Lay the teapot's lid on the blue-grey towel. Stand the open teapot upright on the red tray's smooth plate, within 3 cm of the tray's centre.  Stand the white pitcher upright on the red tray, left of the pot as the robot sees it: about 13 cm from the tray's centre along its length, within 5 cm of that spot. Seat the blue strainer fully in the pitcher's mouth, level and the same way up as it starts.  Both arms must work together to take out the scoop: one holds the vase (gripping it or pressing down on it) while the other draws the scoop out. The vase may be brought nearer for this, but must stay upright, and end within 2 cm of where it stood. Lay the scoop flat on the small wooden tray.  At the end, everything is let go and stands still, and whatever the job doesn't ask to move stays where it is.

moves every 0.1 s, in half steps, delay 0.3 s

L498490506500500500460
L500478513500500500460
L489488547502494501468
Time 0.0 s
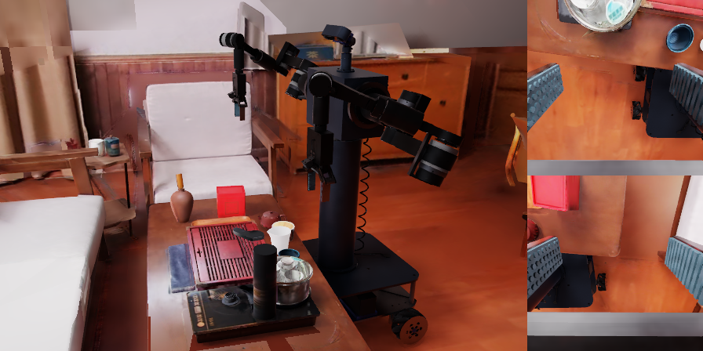C520 R471643804500600497471503596085 L540654597500600500465501593085

L480500576504486500488
L476520598509478499505
L471536611513472500500
L471544613517468500500
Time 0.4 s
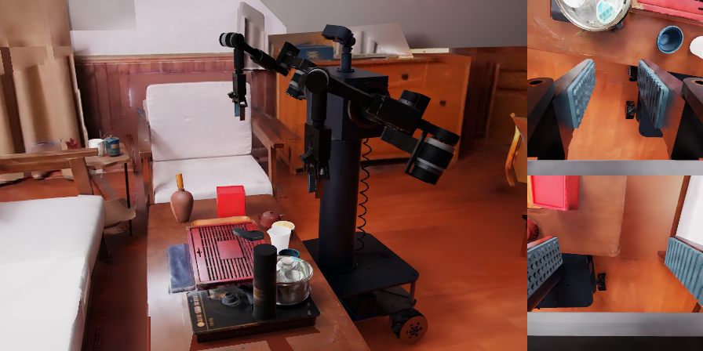C520 R471643804500600497471503596085 L538651604500600501460499592038

L473548612518464498500
L474550610518460496500
L475552608518460496500
L475556608520460492500
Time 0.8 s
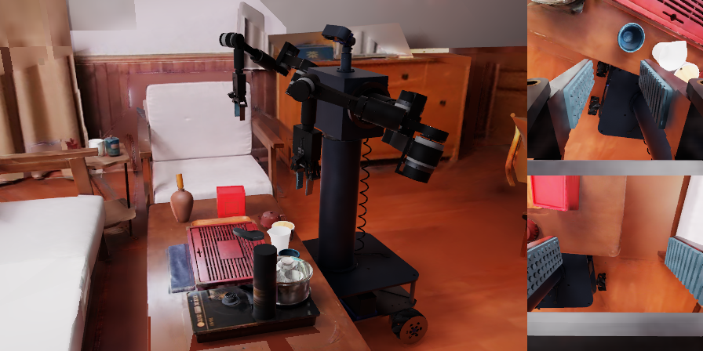C520 R471643804500600496471503596085 L531659628498599512439489579040

L475558608522458491500
L475558606522458491500
L474558605523458489500
L475560606522460487500
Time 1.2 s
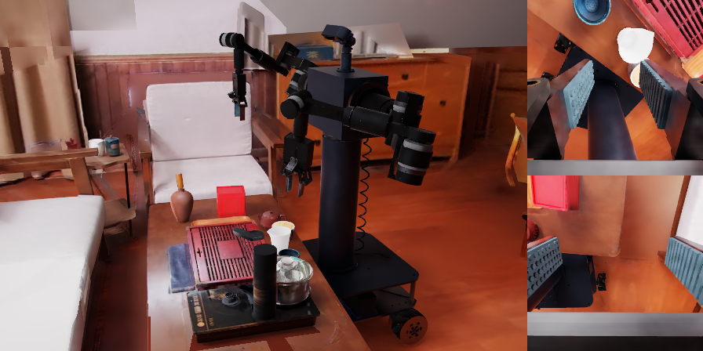C520 R471643804500600496471503596085 L524671652495596527416481552040

L475562606521462484500
L475562606521466484500
L478562605520466486500
L478566605518470485500
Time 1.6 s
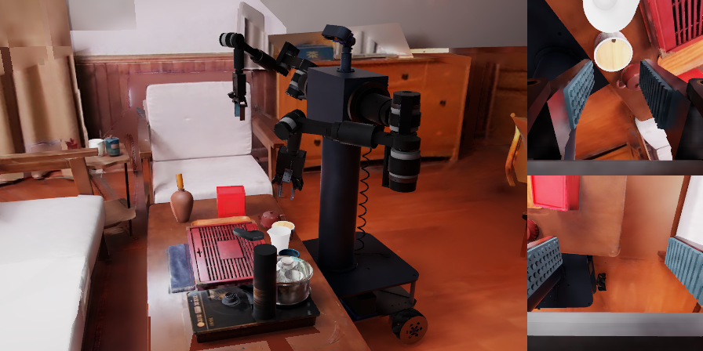C520 R471643804500600496471503596085 L518684675492591541403484518040

L478566605518474485500
L483560592513480488500
L487554576509488493500
L491538552506496496500
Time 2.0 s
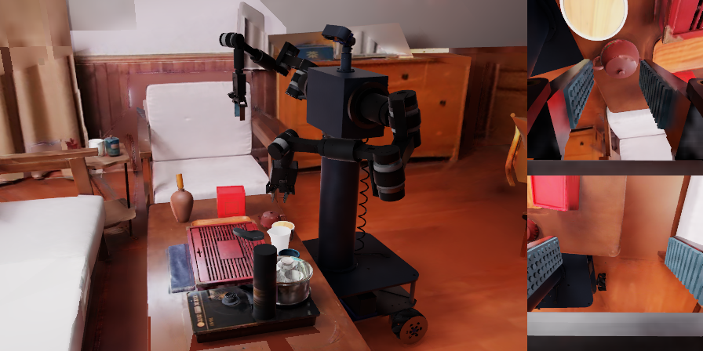C520 R471643804500600496471503596085 L512697698490584553401494490040

L499524532
L501510513
L504502501
hold
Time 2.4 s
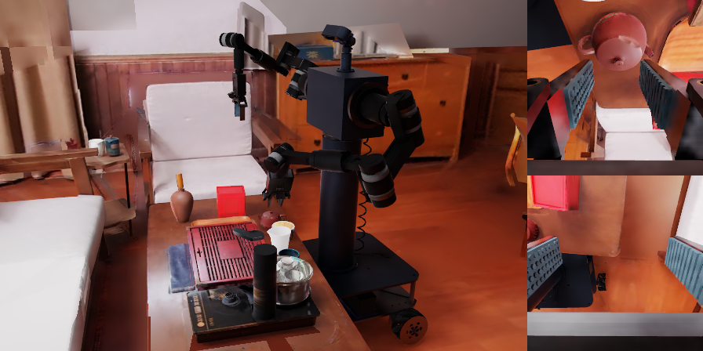C520 R471643804500600496471503596085 L509708712490581557402500482040

hold
L498508506
L495516513
L494528528
L490540537
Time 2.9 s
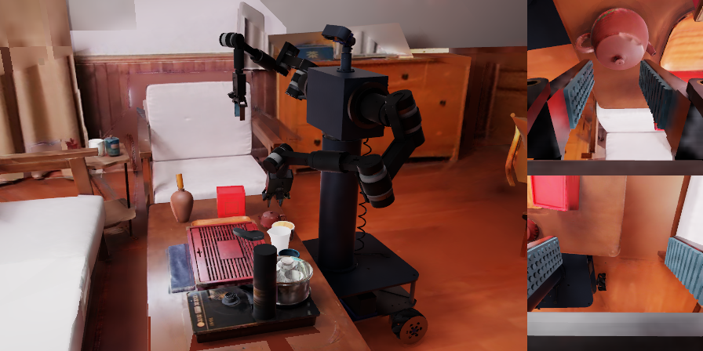C520 R471643804500600496471503596085 L508709713490581557402500482040

L492540540
L492536538
L497526526
L500516517
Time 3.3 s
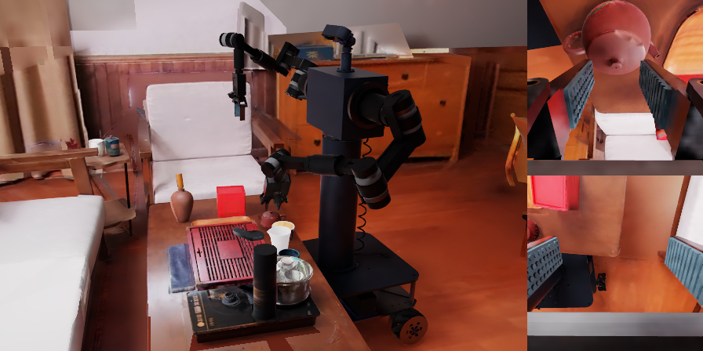C520 R471643804500600496471503596085 L506715719490581557402500482040

L500508506
hold
hold
hold
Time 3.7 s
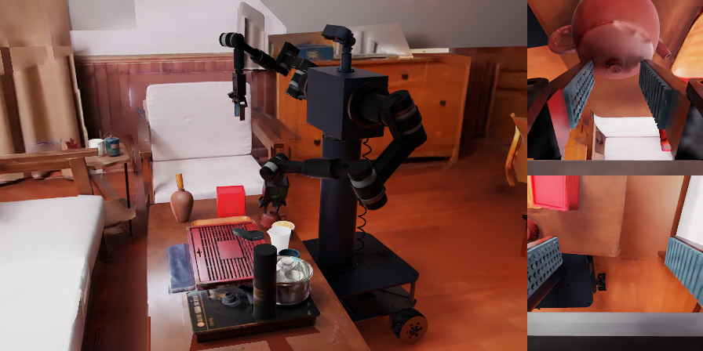C520 R471643804500600496471503596085 L505720724490581557402500482040

L503500499498500499469
L502500501498500499469
L500500500500500500479
L501500496
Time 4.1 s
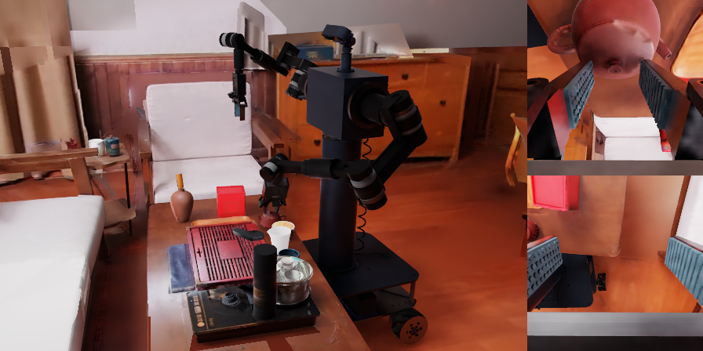C520 R471643804500600496471503596085 L505721724490582557402500482036

L501496498
hold
L501486498
L501472498
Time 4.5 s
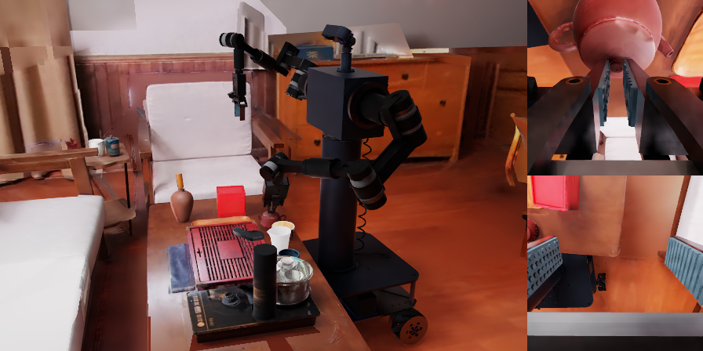C520 R471643804500600496471503596085 L505720725490581557402500483012

L481454478500494500500
L463442456500490500500
L442448433499480502500
L428456418499470502500
L424464412500466500500
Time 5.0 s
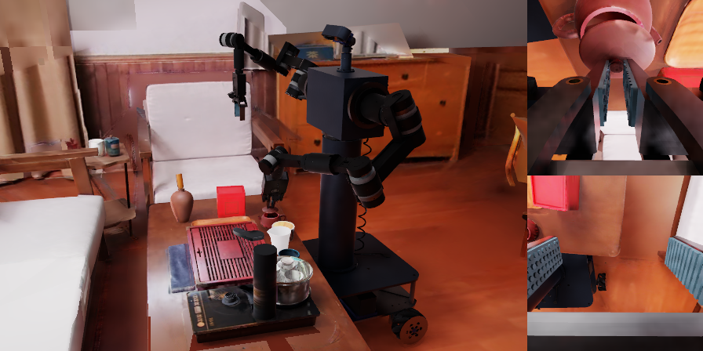C520 R471643804500600496471503596085 L503712722489581557402500480012

L425472410498462499500
L423478409498458499500
L421480409499458502500
L423484409499456502500
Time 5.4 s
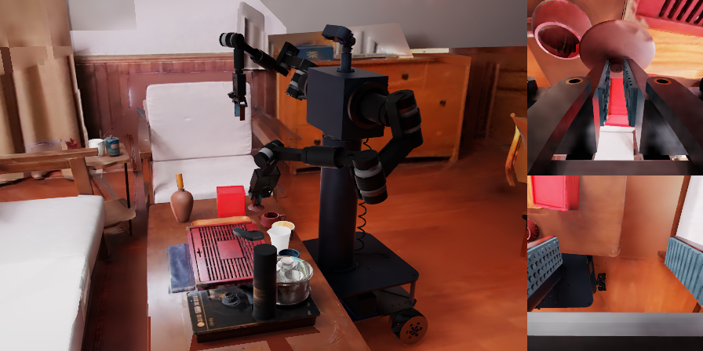C520 R471643804500600496471503596085 L488704705476582553409501458012

L423488407499454502500
L423492407499454502500
L422494407498452499500
L422500407498452499500
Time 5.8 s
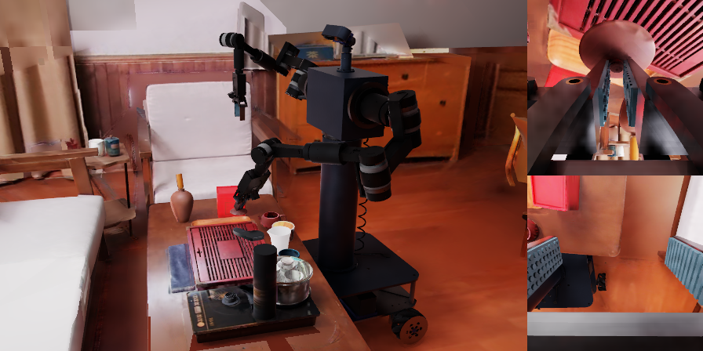C520 R471643804500600496471503596085 L471700685460582542429501430012

L423502409497454501500
L424506412499456502500
L424512412499458502500
L425520410498458499500
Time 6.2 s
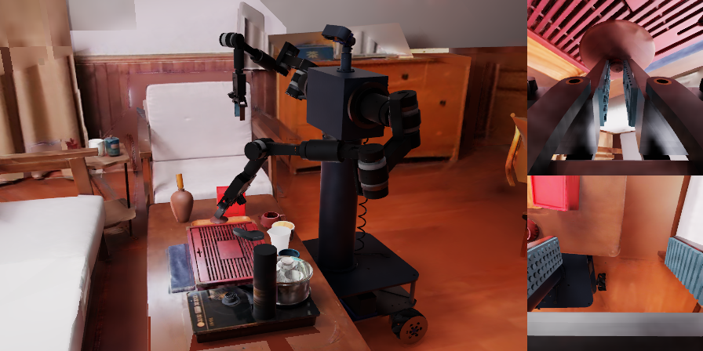C520 R471643804500600496471503596085 L454699664448582524460501408012

L427526415498460499500
L429540420500464500500
L434552426500468500500
L452566446500474500500
